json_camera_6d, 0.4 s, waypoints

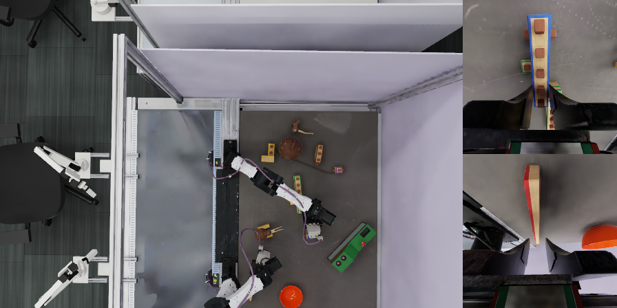R 124 623 1934, -1 26 96, 98 22 -4, 36. L 386 309 1937, 5 51 86, -100 9 0, 31. Camera 2009, -3 -2 -100
{"right": {"position": [0.124, 0.623, 1.934], "rotation": [0.220, -0.940, 0.259, 0.975, 0.216, -0.045], "gripper": 0.036}, "left": {"position": [0.386, 0.309, 1.937], "rotation": [0.079, 0.858, -0.508, -0.996, 0.094, 0.002], "gripper": 0.031}}

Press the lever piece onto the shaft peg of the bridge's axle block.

{"right": {"position": [0.118, 0.627, 1.937], "rotation": [0.225, -0.937, 0.268, 0.974, 0.224, -0.033], "gripper": 0.034}, "left": {"position": [0.384, 0.308, 1.938], "rotation": [0.093, 0.861, -0.501, -0.995, 0.103, -0.007], "gripper": 0.000}}
